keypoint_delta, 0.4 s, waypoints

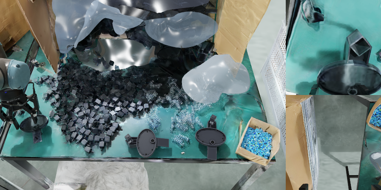R 553 430 351, 3 88 47, -100 0 6, 88. L -454 785 432, 15 88 -44, 95 0 32, 58. Camera 842, -4 82 57, 100 5 0

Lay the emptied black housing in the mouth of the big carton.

L501482512492500497508500503
